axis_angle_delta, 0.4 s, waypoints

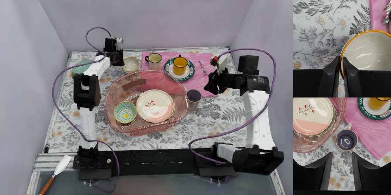R 270 -247 282, 57 58 -59, 71 -71 -1, 33. L 575 181 96, 66 -23 -71, -17 -97 16, 5. Camera -208 18 982, 51 1 -86, -1 -100 -2

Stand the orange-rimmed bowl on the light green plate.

right rotation: -0.63 0.69 -0.36 0.1; gripper: 3.4
left position: -0.6 16.0 4.7; rotation: 0.14 0.26 0.96 14.4; gripper: 0.0
